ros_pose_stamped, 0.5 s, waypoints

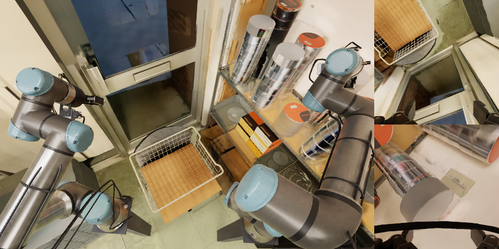R 509 -619 451, 51 -69 -50, 75 8 66, 87. L 369 427 314, 47 1 -88, -3 100 0, 88. Camera -119 11 966, 54 1 -84, 6 -100 2
right_pose: {position: {x: 0.5088, y: -0.6187, z: 0.4507}, orientation: {x: 0.679, y: 0.539, z: -0.017, w: 0.498}}
right_gripper: {position: 0.0873}
left_pose: {position: {x: 0.3690, y: 0.4273, z: 0.3140}, orientation: {x: -0.013, y: 0.970, z: 0.004, w: 0.241}}
left_gripper: {position: 0.0876}

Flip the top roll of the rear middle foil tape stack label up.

right_pose: {position: {x: 0.4956, y: -0.6029, z: 0.3825}, orientation: {x: 0.676, y: 0.232, z: 0.206, w: 0.669}}
right_gripper: {position: 0.0871}
